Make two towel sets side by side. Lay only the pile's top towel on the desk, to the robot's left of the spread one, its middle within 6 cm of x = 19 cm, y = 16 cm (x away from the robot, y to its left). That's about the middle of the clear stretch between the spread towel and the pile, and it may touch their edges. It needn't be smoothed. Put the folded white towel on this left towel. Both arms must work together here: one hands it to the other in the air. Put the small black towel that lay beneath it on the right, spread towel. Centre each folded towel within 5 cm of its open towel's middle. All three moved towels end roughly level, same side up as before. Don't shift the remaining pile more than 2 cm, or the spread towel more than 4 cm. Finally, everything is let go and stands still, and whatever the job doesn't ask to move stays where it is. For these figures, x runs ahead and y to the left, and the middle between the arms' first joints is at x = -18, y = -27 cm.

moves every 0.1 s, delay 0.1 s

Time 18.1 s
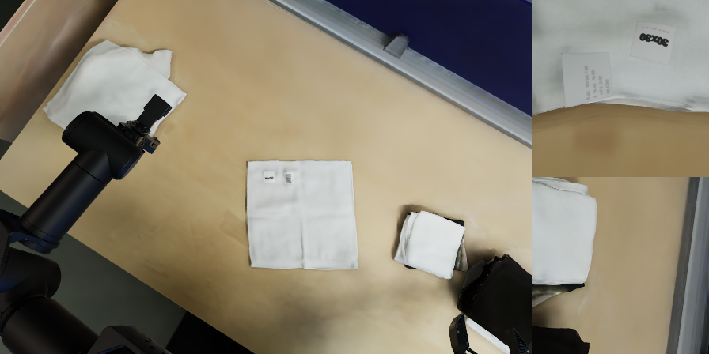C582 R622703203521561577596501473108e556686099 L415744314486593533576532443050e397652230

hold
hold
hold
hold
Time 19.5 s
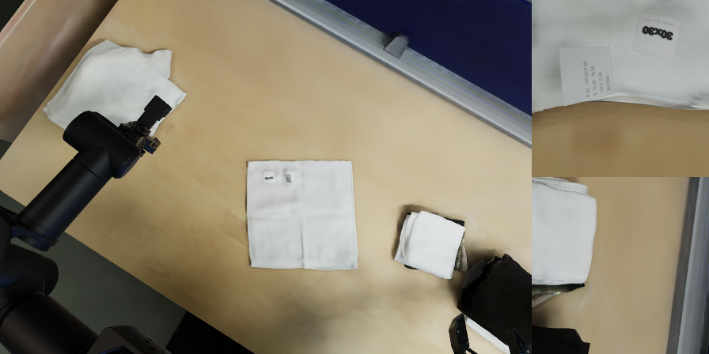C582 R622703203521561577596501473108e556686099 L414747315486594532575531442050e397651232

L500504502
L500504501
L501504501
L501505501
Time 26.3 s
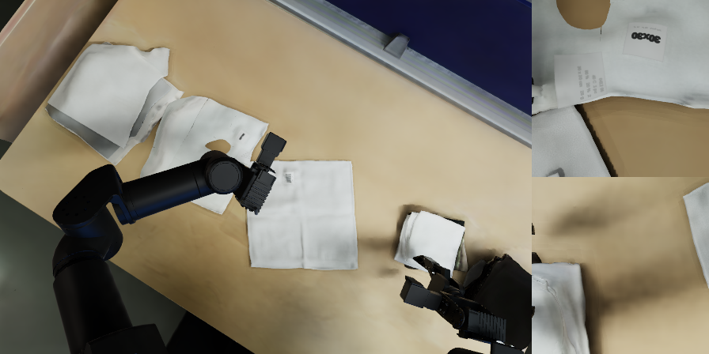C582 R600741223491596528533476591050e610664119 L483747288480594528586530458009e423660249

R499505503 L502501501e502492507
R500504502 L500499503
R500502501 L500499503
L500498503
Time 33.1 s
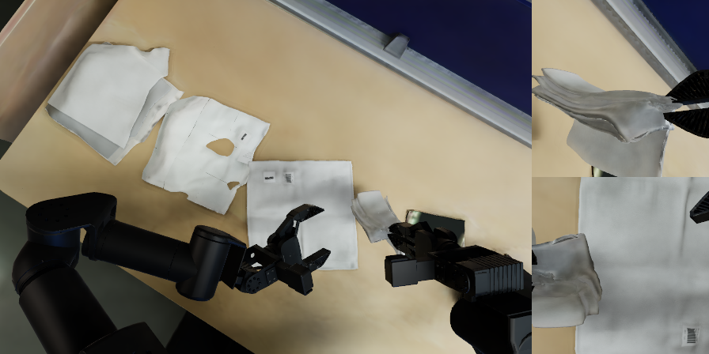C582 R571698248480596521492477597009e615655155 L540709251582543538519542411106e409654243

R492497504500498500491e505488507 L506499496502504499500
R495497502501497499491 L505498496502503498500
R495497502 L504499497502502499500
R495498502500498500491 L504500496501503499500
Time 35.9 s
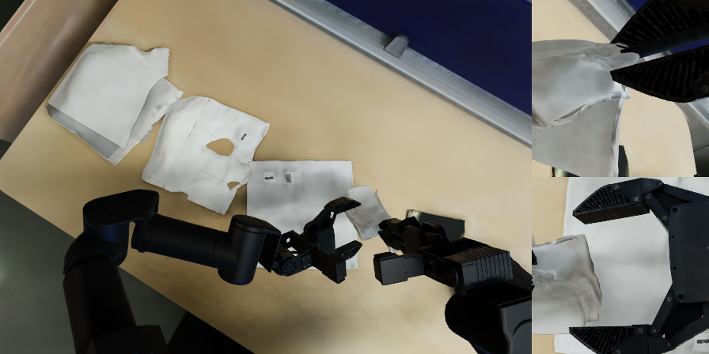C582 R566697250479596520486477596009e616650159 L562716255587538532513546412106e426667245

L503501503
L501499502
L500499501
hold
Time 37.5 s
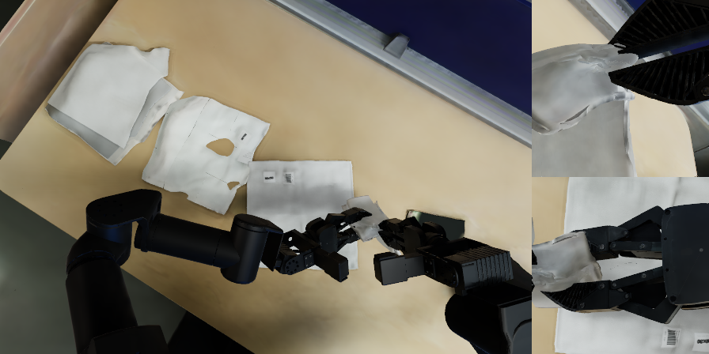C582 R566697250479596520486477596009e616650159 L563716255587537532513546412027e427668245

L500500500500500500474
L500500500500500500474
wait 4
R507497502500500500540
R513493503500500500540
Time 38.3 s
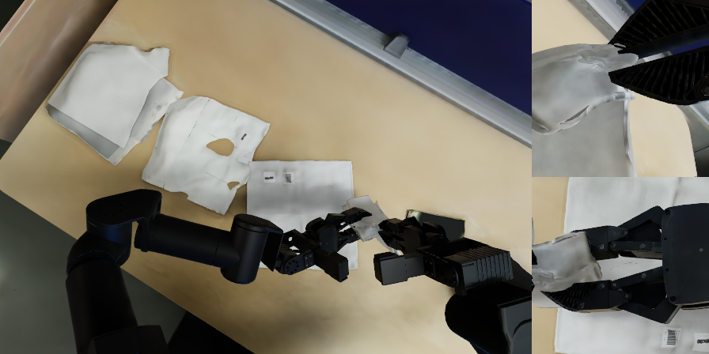C582 R566697250479596520486477596011e616650159 L563716255587537532513546412027e427667245

R519491503500501500535 L494500504502500502490
R521493502500501500517 L488500509505501503490
R523497499500502500505e508488491 L479498516509503505490
R525501496e509488488 L473499521512505507490
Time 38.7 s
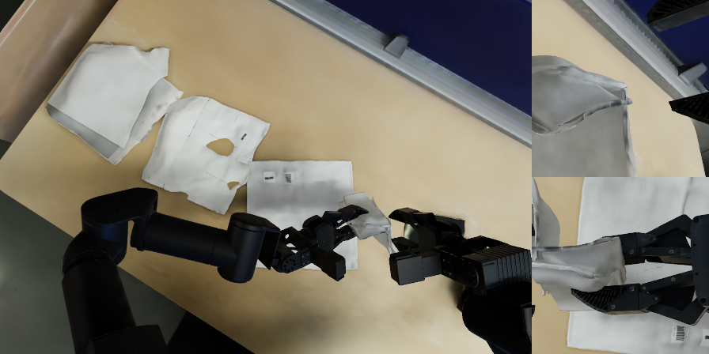C582 R572694251478595520486476596049e618648157 L560716258586539533510551414027e425665246

R518503496 L481498516509503505490
R516505496499502499500 L480499516508502505490
R516506494499502500500 L476498517511504506490
R516507494 L476499518510503506490
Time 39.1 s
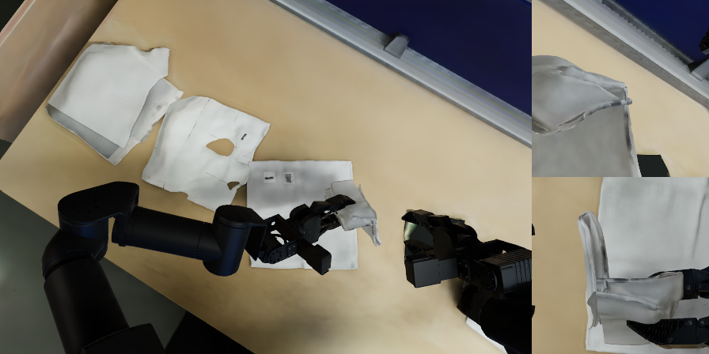C582 R579694250479596521487476596049e620645154 L551715265585541534501563422027e418658247

R514511492499503500500 L477498516509503505490e483486496
R513516489499504500500 L475497519511505506490e481484494
R510515489498503500500 L477500518509503506490
R510515489498503500500 L477499518509503506490
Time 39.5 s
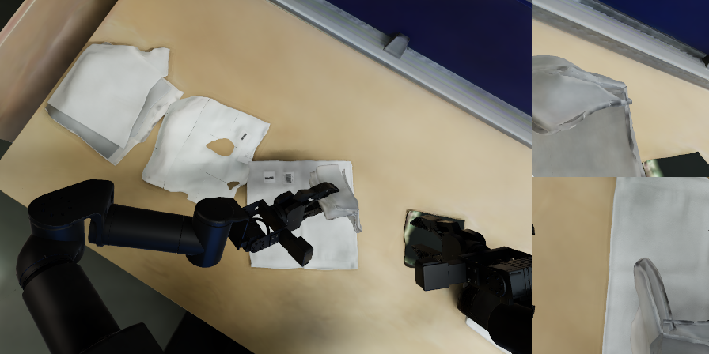C582 R584698247480596521491477597049e621645149 L542715272583543536492573433027e411651247

R512516488499503500500 L474498520512504507490
R511515488 L476499518510503505490
R510515488499502500500 L476500517509503505490
R511517488499503500500 L473500520511504507490
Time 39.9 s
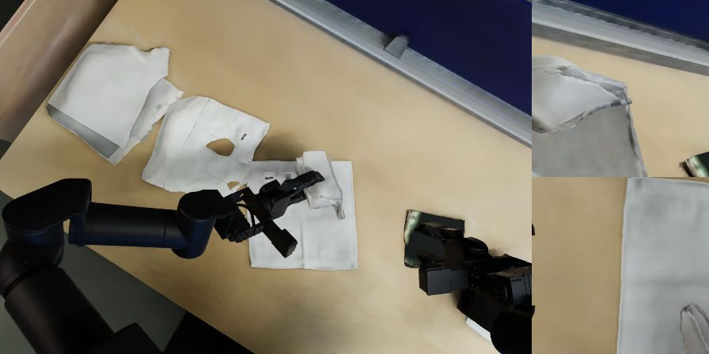C582 R588703243480596521494478597049e622645144 L533714279582544538482581444027e406645245

R510515489498503500500 L477500519510502506490
R510515488 L477499518509503506490
R511517487499503500500 L473499519511504507490
R511516488498503500500 L475500520510502506490
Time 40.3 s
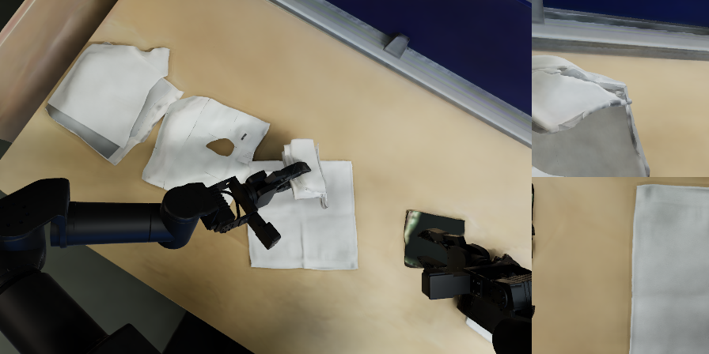C582 R592707239481596521497478597049e622645140 L523713286580545540472587458027e402640243

R510516488498503500500 L476500517509503506490
R512518487499503500500 L474499519511504507490
R511517487498503500500 L475500520510503506490
R510517487498503500500 L476500517509503506490
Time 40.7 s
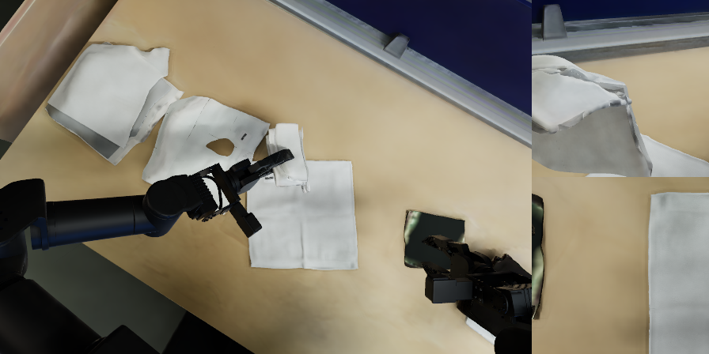C582 R596713235482596521500479598049e623645135 L514713294578545543463589473027e398634241

R511517487499503500500 L473499520511504507490
R511516487 L476499519509503506490
R510516487498502500500 L475502516508502505490
R511517487498503500500 L471503515509503505490
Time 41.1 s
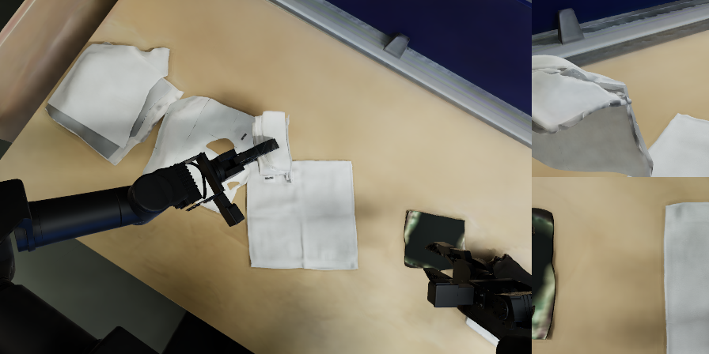C582 R600718232483596521503479598049e623644131 L505713301576546545455588487027e396631239

R510516487498503500500 L468506515508502505490
R510515488498503500500 L468512507504501503490
R510516488499503501500 L467517500
R511517487499503501500 L464521497
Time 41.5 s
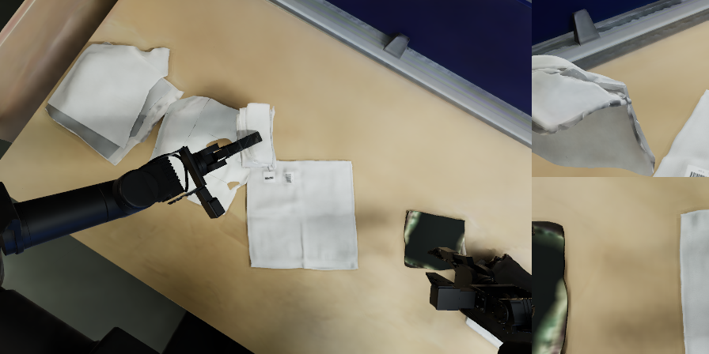C582 R604722228483596521506480598049e623644129 L493715305576544547451587497027e394628237

R507512490 L477514498
R507512490498502500500 L476513498
R509514489 L472513497
R511516486498503500500 L465518498
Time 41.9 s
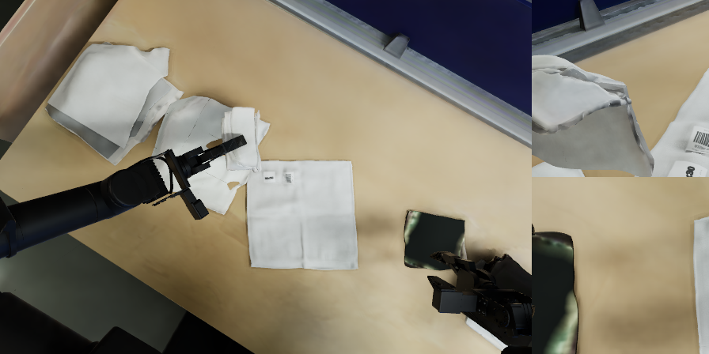C582 R607727225483596521509480598049e622643126 L483720304576544547451587497027e393627236

R509519488498503500500 L465516497
R507521491 L463515497
R505519492 L468513497
R504520494499502500500 L469515497
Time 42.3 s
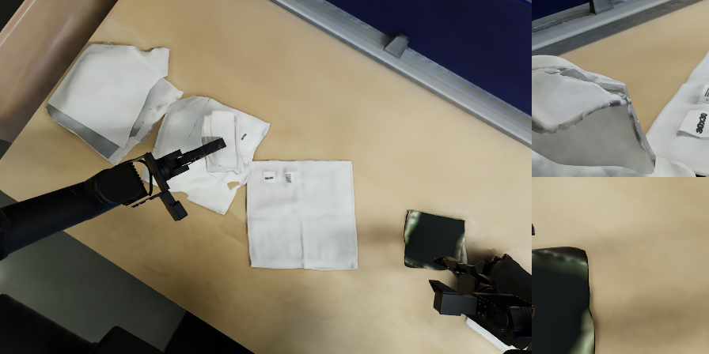C582 R610733222484597520512481598049e622644125 L470725303576545547451587497027e392626235

R504523494 L468516497
R503520494 L472516497
R501517496 L477518496
R499514499 L481516496
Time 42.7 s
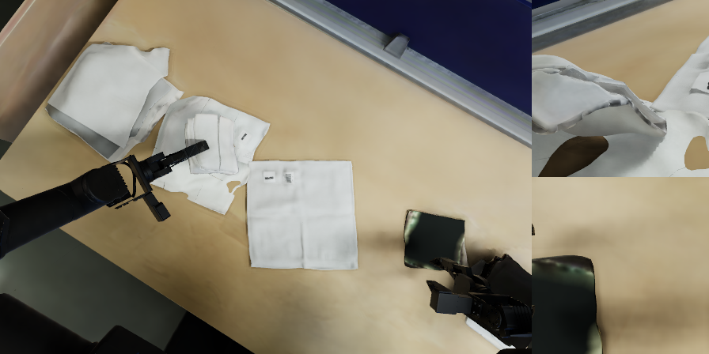C582 R611739221484597521513481597049e621646125 L459730303576545548451587497027e392627235

R498513498 L482516497
R499510498 L487512497
R499509498 L490510497
R499509499 L491509498
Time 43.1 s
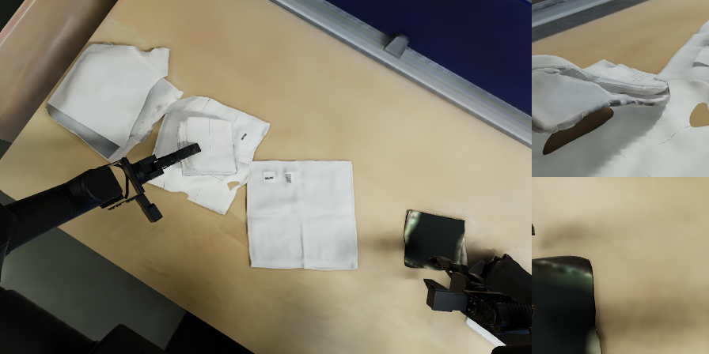C582 R611742221484597521513481597049e621648126 L453735302575545548450587497027e393630235

R499509499e497508501 L492508498
R499508498 L493507498
R499506498 L495506498
R500505498 L495506497
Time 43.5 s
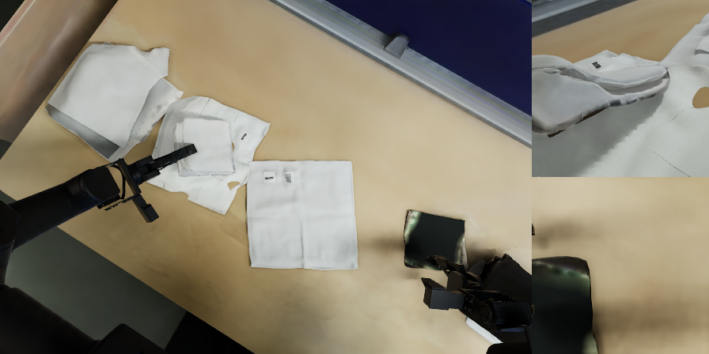C582 R611745222484597520513482597049e620650127 L450737302575545548450587497027e394632236

R500505499 L496505498
R500505499 L495505498
R500505499 L496504498
R500504499 L498504498
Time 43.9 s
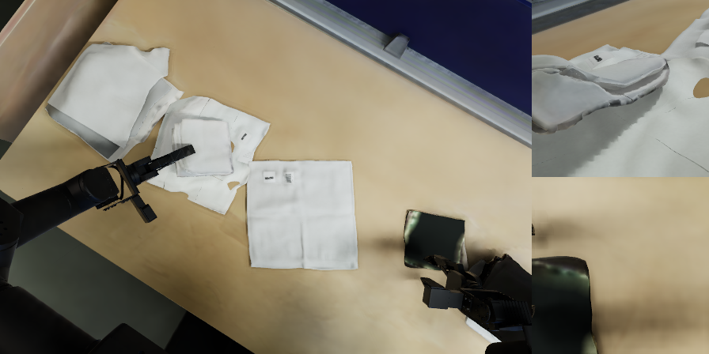C582 R611746222484597520513482597049e620650127 L449739302575545548450587497027e394633236

R500504498 L500502498
R500503498 L500501498
R500503498 L499501498
R500503497 L499501498
R500503498
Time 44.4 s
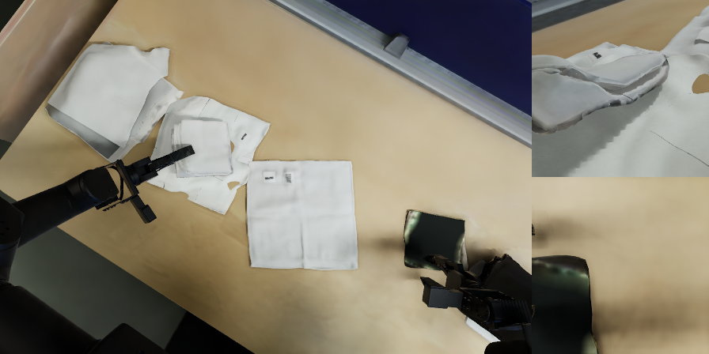C582 R611746222484597520513482597049e620650127 L449740302575545548450587496027e394633236

R500502499
hold
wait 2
R502501500
R505501500499498500500
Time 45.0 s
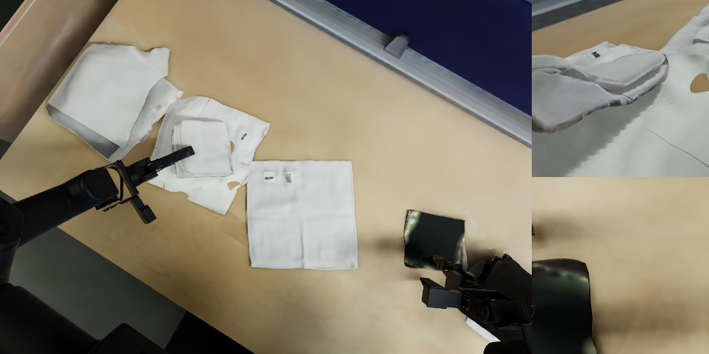C582 R611747222484597520513482597049e620651127 L449740302575545547450587496027e394633236

R506501500499497500500
R508500502500497499500
R508500501500496499500
R507500501500496500500
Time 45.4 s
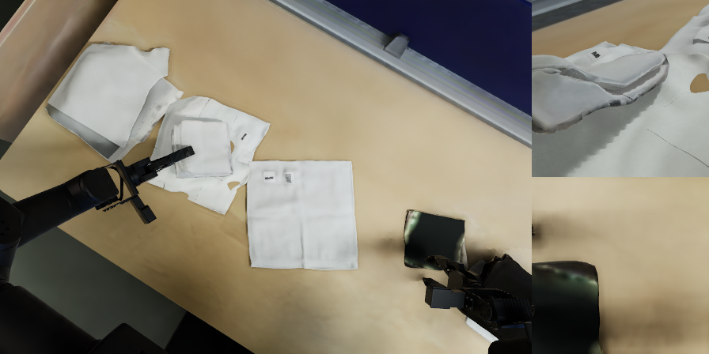C582 R613748221484597518509483598049e620651129 L449740302576545547450587496027e394633236

R507500502500497500500
R507501502500497500500
R507501501500497500500
R506502501
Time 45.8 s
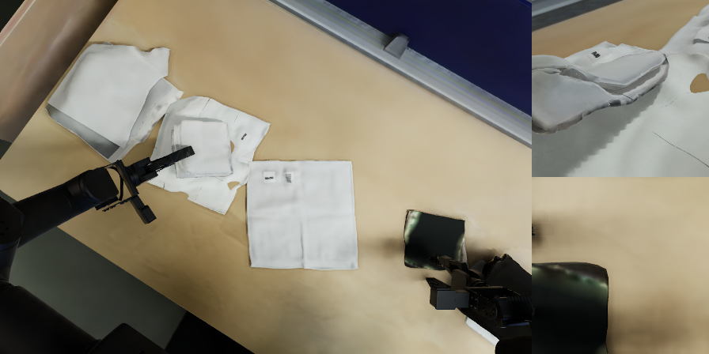C582 R615748221483597518504483598049e620651130 L449740302575545547450587496027e394633236

R504504502500499499500
R501504502
R500503502
R500503502
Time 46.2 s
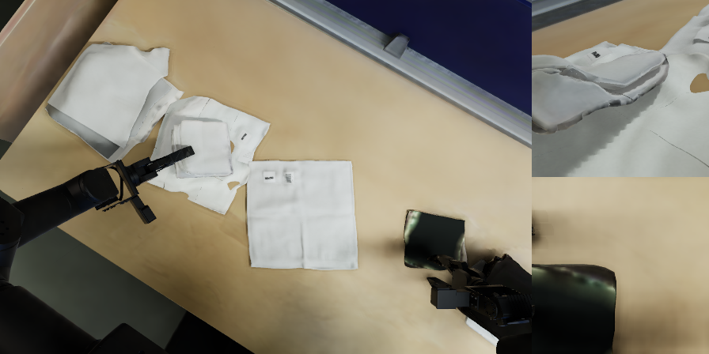C582 R616750222483597517503483599049e620652131 L449740302575545547450587496027e394633236

R500503502
R500503502
R500503502
R499503501
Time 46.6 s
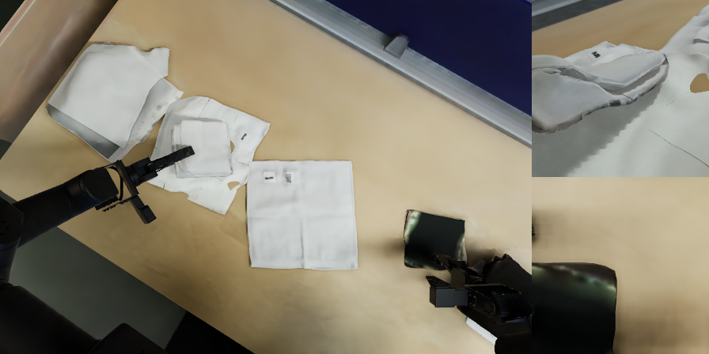C582 R616751222483597517503483599049e619652132 L449740302575545547450587496027e394633236

R500500500
hold
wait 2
R500502500500500500460 L500500500500500500522
R500503500500500500460 L500500500500500500522
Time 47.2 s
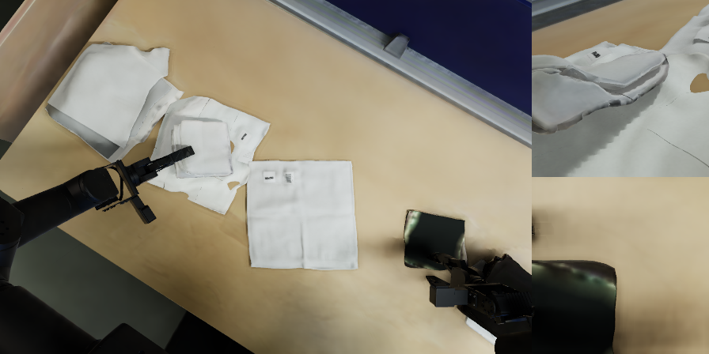C582 R616751222483597517503483598046e619653132 L449740302575545547450587496028e394633236

R500501499500500500460 L500500500500500500519
R500501498499500500476 L500500500500500500508
R500502498499500500488
R500502498499500500491
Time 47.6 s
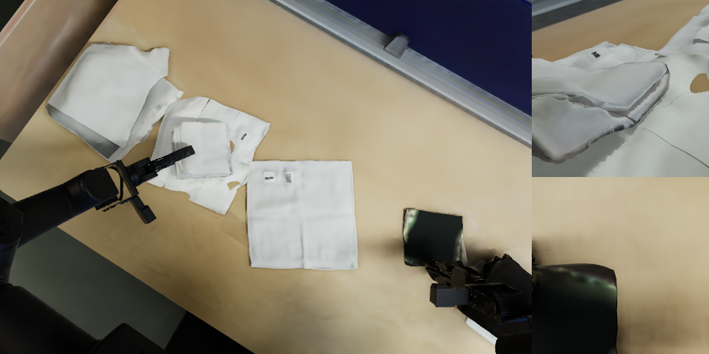C582 R616751223483597518503482598009e619652132 L449740302575545547450587496047e394633236

R500502498499500500491
R500502498499500500491
R500502498
R500502498
R499488503500503504491 L492498495
R499473508501506508491 L484495490
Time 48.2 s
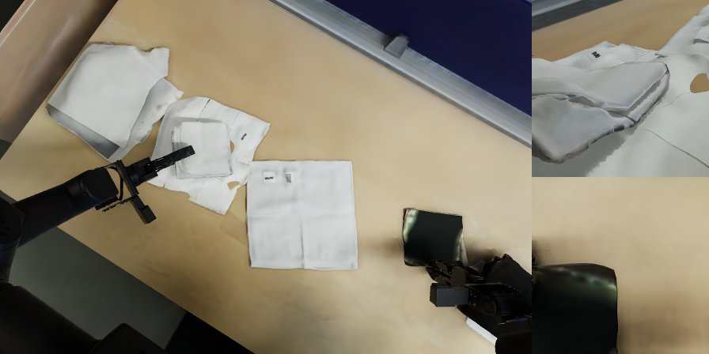C582 R616750223482597518503483598009e619652132 L448739301576545547450587496047e394633236

R503476509502505506492 L487497491
R505474511503505505492 L488497491
R501469511502506508492 L486495490
R503461515502507509491 L480496488
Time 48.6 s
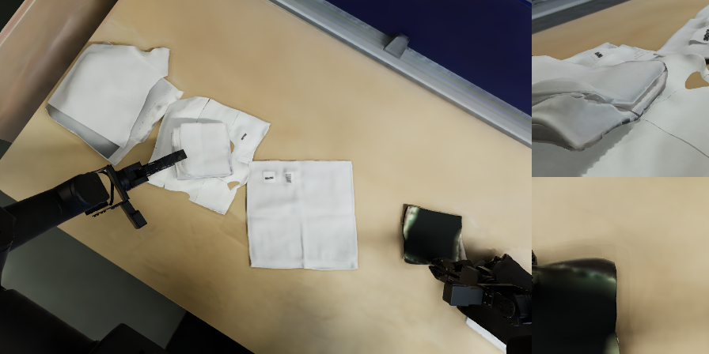C582 R615742225473594521513482598009e620650131 L442737298576545547451587496047e393630235

R492466519503509508491 L482492487
R482473521504510507491 L482489487
R477480517503508506491 L483489490
R474487515502509504491 L485484490
